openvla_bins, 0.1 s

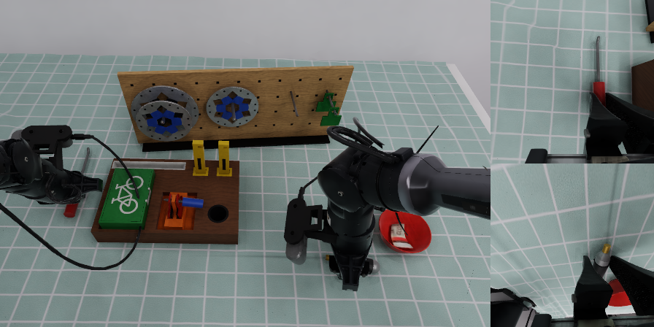R 162 158 558, 14 66 74, 18 -75 64, 39. L -314 51 633, -5 22 97, 100 -2 5, 18. Camera 551, 3 -63 -78

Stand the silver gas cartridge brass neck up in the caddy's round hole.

128 128 128 128 128 128 101 128 128 128 128 128 128 0
